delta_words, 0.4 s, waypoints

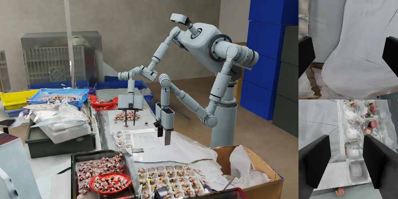R -118 754 1640, -2 84 -54, -100 -6 -6, 42. L 76 723 1381, -1 100 1, -35 -1 94, 88. Camera 857, 0 34 94, 100 0 0

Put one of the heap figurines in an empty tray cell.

R right 13 down 27 away 79 tipaway 26 ccw 3 tipleft 7 open 1 L right 0 tipaway 0 close 1
